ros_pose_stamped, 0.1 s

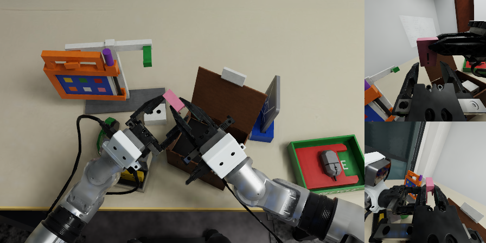R 333 -9 235, 71 65 27, 57 -76 32, 16. L 353 3 195, 60 -74 30, -70 -67 -25, 50. Camera 78 -9 677, 46 -1 -89, -1 -100 0
right_pose: {position: {x: 0.3333, y: -0.0086, z: 0.2353}, orientation: {x: -0.517, y: -0.310, z: -0.782, w: 0.162}}
right_gripper: {position: 0.0160}
left_pose: {position: {x: 0.3525, y: 0.0027, z: 0.1946}, orientation: {x: 0.497, y: -0.324, z: 0.766, w: 0.248}}
left_gripper: {position: 0.0498}

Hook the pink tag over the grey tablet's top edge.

right_pose: {position: {x: 0.3333, y: -0.0086, z: 0.2353}, orientation: {x: -0.517, y: -0.310, z: -0.781, w: 0.162}}
right_gripper: {position: 0.0000}
left_pose: {position: {x: 0.3471, y: 0.0143, z: 0.1915}, orientation: {x: 0.499, y: -0.319, z: 0.768, w: 0.245}}
left_gripper: {position: 0.0507}
